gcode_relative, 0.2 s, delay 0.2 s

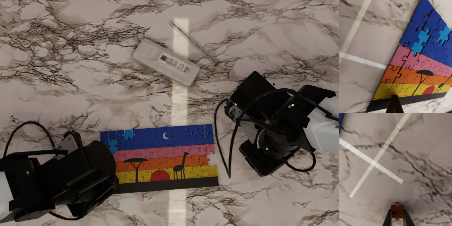R 197 -188 14, -3 5 -100, 60 -80 -6, 13. L 144 87 17, 20 -44 -88, 52 -71 47, 0. Camera -2 -4 859, 32 -1 -95, 2 -100 2

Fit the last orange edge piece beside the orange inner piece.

T1 G91 G1 X4.7 Y17.6 Z17.0 A0.1 B0.0 C-4.0 S10.9
